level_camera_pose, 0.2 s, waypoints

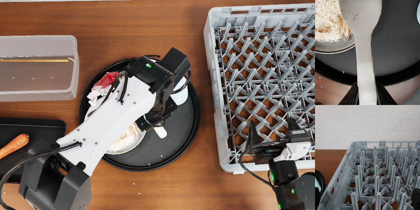R 274 706 226, -9 6 99, 100 3 9, 94. L -11 749 250, 0 100 1, 83 0 56, 18. Camera 888, 0 93 36, 100 0 0
R569676306491506599600503509094 L497687312500600501583500556018

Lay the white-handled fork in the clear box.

R569676306491506599600504509094 L491686317500600501583499556012
